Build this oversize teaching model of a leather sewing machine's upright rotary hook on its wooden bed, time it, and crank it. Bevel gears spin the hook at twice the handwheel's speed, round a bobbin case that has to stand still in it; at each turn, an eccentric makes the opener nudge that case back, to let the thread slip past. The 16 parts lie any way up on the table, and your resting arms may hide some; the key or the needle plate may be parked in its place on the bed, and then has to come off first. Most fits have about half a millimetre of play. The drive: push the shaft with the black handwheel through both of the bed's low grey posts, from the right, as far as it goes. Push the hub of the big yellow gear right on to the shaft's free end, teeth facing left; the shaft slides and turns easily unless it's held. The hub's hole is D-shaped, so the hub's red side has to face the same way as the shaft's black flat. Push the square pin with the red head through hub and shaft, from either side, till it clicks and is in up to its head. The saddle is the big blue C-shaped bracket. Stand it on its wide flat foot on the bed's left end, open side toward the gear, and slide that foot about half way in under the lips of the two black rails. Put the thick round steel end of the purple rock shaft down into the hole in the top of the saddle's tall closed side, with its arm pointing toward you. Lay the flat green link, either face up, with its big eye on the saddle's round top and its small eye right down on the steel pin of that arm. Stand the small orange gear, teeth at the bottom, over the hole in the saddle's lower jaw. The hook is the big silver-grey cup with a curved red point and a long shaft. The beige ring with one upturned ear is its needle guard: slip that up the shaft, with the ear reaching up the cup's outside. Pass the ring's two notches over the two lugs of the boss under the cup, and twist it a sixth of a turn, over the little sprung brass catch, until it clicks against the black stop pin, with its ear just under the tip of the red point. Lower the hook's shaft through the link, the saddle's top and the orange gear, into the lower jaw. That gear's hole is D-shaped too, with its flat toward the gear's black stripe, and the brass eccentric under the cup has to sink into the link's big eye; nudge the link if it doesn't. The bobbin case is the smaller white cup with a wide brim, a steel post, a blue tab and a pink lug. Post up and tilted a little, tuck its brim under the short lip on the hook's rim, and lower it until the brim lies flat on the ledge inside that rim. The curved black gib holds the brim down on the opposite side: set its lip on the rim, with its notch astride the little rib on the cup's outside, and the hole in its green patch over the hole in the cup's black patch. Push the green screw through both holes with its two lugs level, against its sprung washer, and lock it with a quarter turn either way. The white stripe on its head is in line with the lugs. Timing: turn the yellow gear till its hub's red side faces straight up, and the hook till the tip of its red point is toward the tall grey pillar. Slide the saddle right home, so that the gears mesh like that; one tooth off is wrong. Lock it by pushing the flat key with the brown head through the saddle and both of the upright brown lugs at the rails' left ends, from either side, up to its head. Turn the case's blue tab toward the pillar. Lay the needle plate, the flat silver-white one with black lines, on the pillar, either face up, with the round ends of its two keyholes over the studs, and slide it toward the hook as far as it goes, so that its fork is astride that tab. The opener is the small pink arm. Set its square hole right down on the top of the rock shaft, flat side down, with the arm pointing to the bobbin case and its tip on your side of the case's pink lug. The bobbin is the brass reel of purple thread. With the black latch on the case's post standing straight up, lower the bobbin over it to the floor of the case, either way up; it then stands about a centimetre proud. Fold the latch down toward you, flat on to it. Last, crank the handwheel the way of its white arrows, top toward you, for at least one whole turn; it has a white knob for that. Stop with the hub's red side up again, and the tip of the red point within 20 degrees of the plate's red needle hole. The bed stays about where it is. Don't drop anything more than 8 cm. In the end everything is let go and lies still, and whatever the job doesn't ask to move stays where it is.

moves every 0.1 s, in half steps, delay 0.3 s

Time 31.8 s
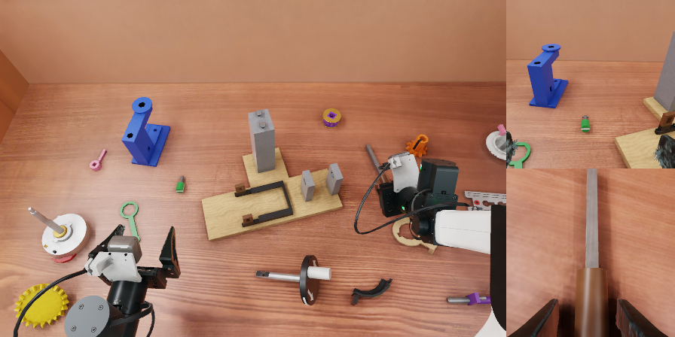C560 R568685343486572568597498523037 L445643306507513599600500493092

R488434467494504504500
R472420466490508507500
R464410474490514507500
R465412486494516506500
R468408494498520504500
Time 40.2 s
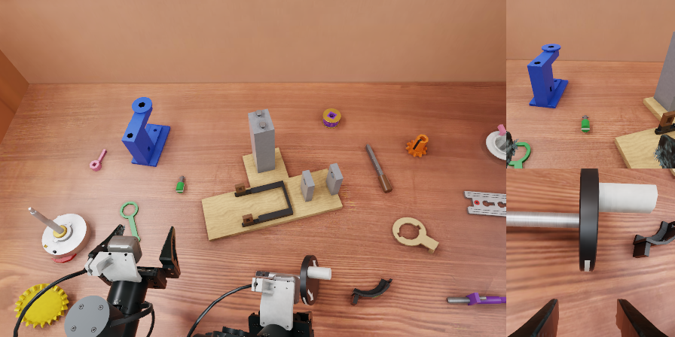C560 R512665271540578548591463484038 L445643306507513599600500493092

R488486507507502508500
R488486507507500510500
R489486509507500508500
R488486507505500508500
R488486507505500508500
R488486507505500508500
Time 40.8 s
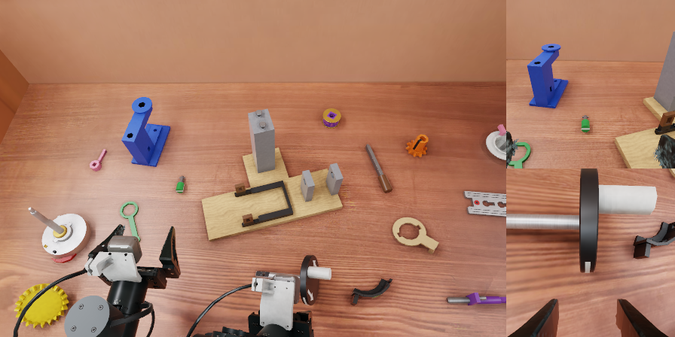C560 R512665271540578548591463483038 L445643306507513599600500493092

R488486507505500508500
R488486507505500508500
R488486507505500508500
R488486507505500508500
R488488505505500508500
R492492505502500506500
R494496502
R494496502
R494496502
R496496502
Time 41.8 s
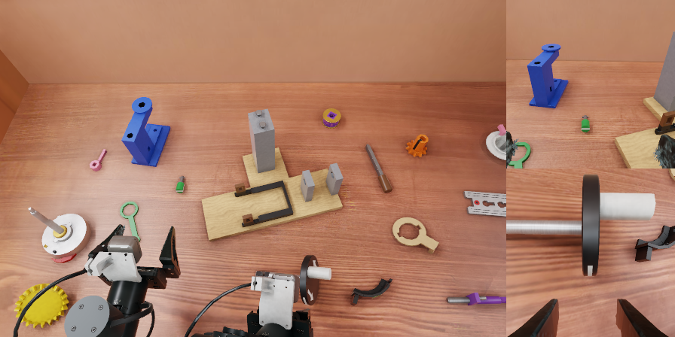C560 R511664272539578550592465483038 L445643306507513599600500493092

R496496502
R496496502
R507516514
R516532525
R534540526
R541532517497498486500
R535526514497498488500
R529528514497498490500
R531530514497498490500
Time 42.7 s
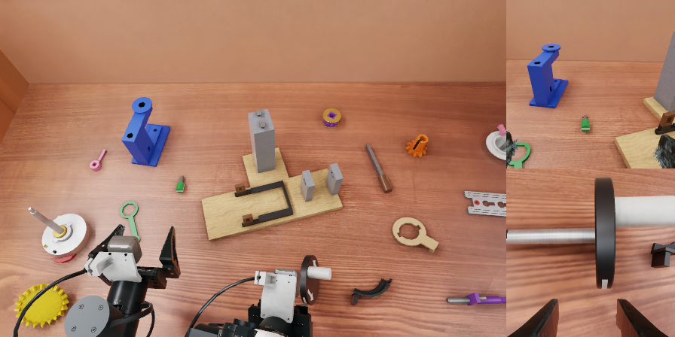C560 R512668276536579550593470481038 L445643306507513599600500493092

R531528512497498488500
R531526508497496488500
R528524506497496488500
R530524506495498488500
R528524506495498488500
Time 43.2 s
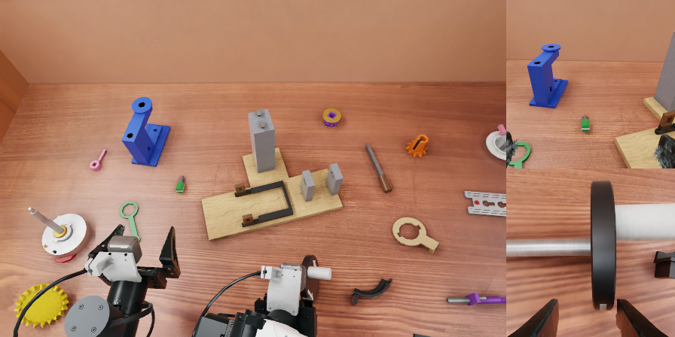C560 R513671278535579551594471481038 L445643306507513599600500493092

R528524506495498488500
R526522502495498488500
R526518500495498488500
R524518498495498488500
R524516496497498488500
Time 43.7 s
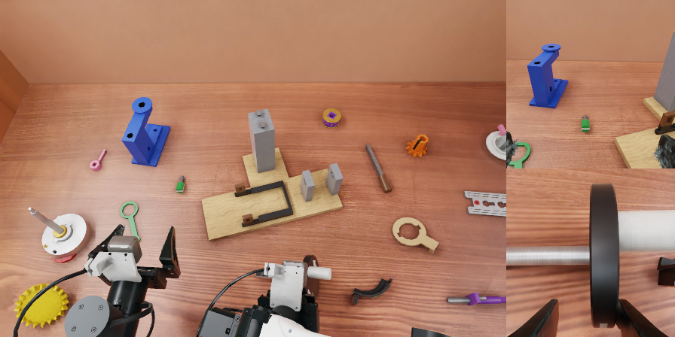C560 R514673280534579551594471482038 L445643306507513599600500493092

R522516497497500488500
R522516497497500488500
R520516497495500490500
R520516497495500490500
R520516497495500490500
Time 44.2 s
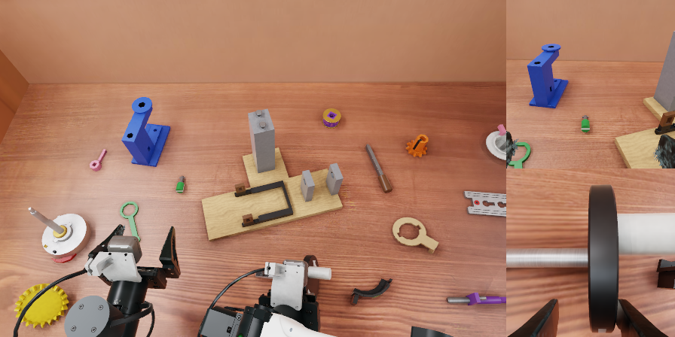C560 R515673280535578551594470482038 L445643306507513599600500493092

R520516497495500490500
R520516497495500490500
R520516497495500490500
R520516497495500490500
R518516497495500490500
R514514497497498492500
R508510497
R506506498
R504504498
R504504498
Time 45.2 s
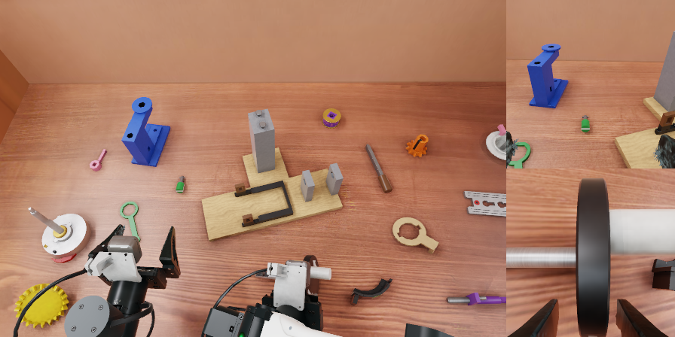C560 R517675280537578550593467482038 L445643306507513599600500493092

R504504498
R504504500
R504504500
R502504500
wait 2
R502504500500500498463
R502502500500500498463
R502502500500500498488
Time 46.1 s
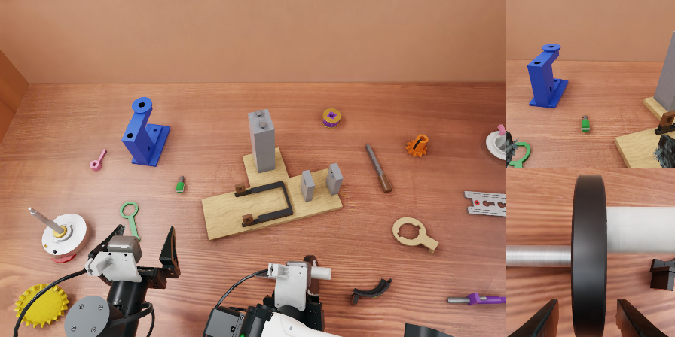C560 R517675280537578550593467483038 L445643306507513599600500493092

R500502500500500500489
R500502500500500500489
R500502500500500498489
hold
hold
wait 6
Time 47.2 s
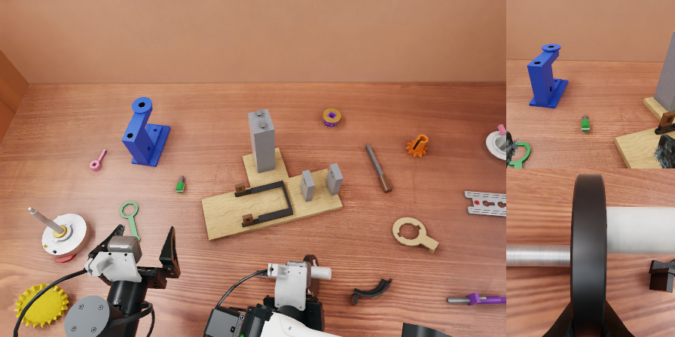C560 R517675280538577551592466483013 L445643306507513599600500493092

R500474500496502502490
R502444502
R520426523485504509490
R529414546479506519490
R545402569476504528490
R553402577474496530490
R553418571478486530490
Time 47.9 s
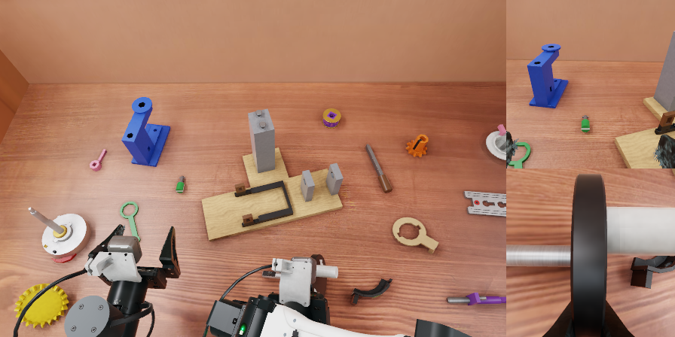C560 R522669282541581541591464481013 L445643306507513599600500493092

R546430561486480529490
R540440553490476529490
R536444560496476530490
R536446566502476532490
R538446566506474534490
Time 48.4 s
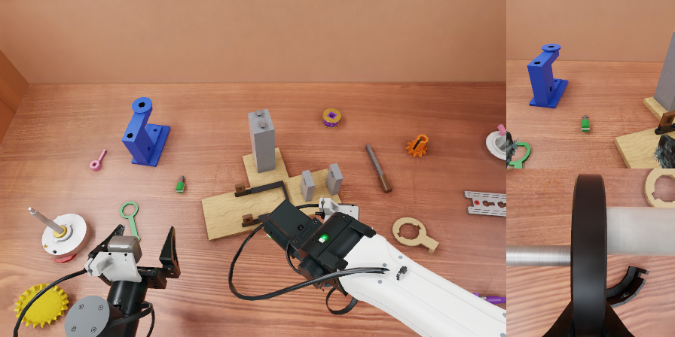C560 R537658296529592525595475482013 L445643306507513599600500493092

R538450566512472531490
R537452570518470531490
R537454570522470531490
R539456568526470526490
R537456570530468524490
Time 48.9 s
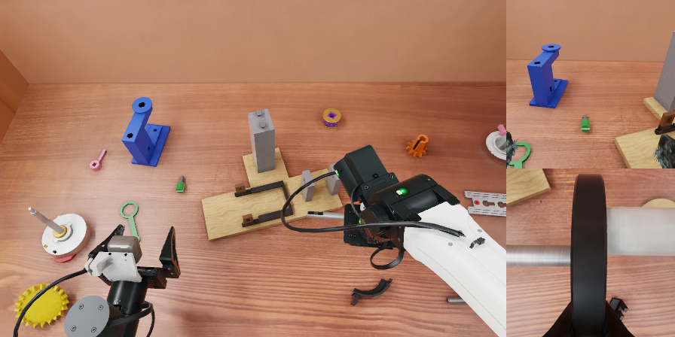C560 R549656309511596525599492488013 L445643306507513599600500493092

R537460568532468522490
R538466566533468518490
R536472566533468514490
R532478556531468512490
R532482556533468508490
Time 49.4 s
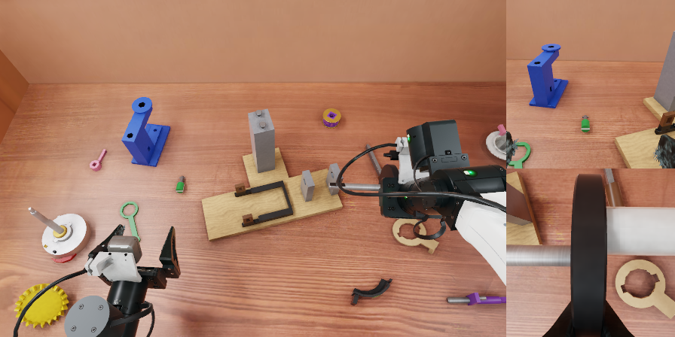C560 R562653323496591540600506497013 L445643306507513599600500493092

R534482558536468504490
R525488544530472502490
R525504538528474498490
R525514542532474498490
R525516538530476498490
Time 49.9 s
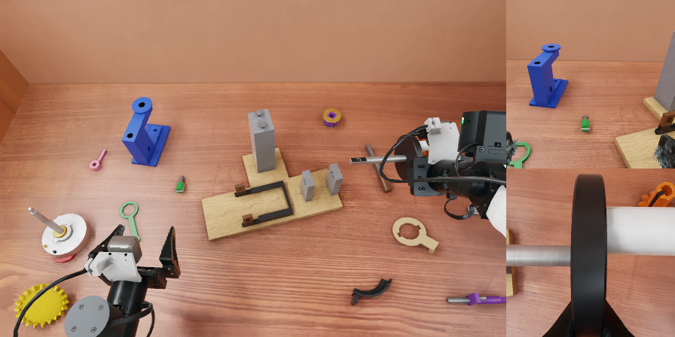C560 R574652336489581557599506510013 L445643306507513599600500493092

R509536519518480499490
R495542508512482501490
R486540503510486503490
R490532501508488503490
R492518501508492503490
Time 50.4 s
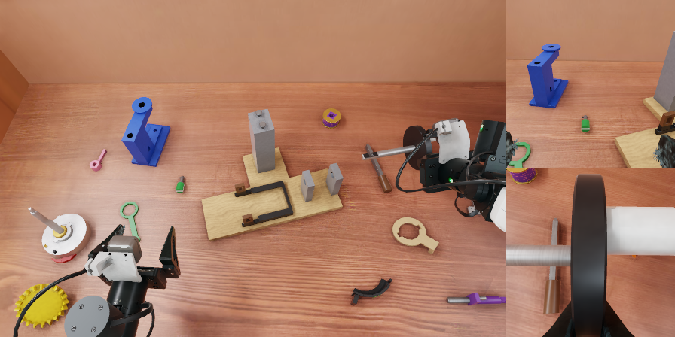C560 R580660344487573568598500519013 L445643306507513599600500493092

R484506501508492503490
R476500500506492506490
R472496500506492506490
R474494500506492506490
R470494500506492504490
